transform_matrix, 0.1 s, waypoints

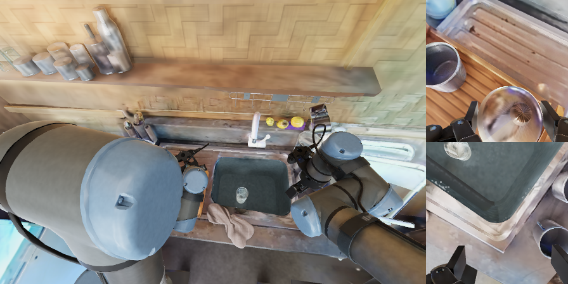R 355 -263 372, 0 0 -100, 55 -84 0, 88. L 426 189 294, 46 29 -84, 54 -84 1, 67. Camera 74 2 1055, 57 10 -82, 12 -99 -4
right matrix: 0.836 0.549 0.004 0.355 0.549 -0.836 0.000 -0.263 0.003 0.003 -1.000 0.372; gripper: 0.088
left matrix: 0.703 0.540 0.462 0.426 0.455 -0.841 0.292 0.189 0.547 0.005 -0.837 0.294; gripper: 0.067

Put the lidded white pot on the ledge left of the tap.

right matrix: 0.839 0.544 0.004 0.355 0.544 -0.839 0.003 -0.263 0.005 0.000 -1.000 0.372
left matrix: 0.701 0.542 0.463 0.463 0.456 -0.840 0.294 0.189 0.548 0.005 -0.836 0.346; gripper: 0.027
